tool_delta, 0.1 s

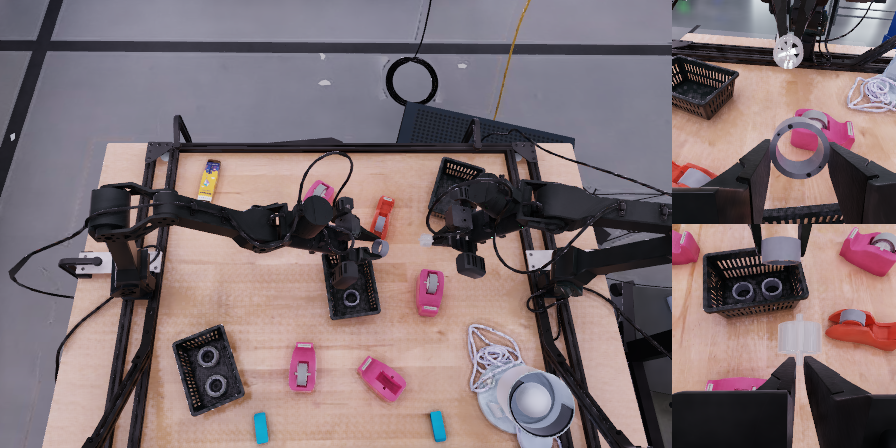R 227 891 353, -65 76 1, 1 0 100, 3. L 102 908 343, 91 42 0, 3 -7 -100, 34. Camera 1060, 2 92 40, 100 -3 0

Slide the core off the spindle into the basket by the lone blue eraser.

R500500500500500500497 L490502495501486498466
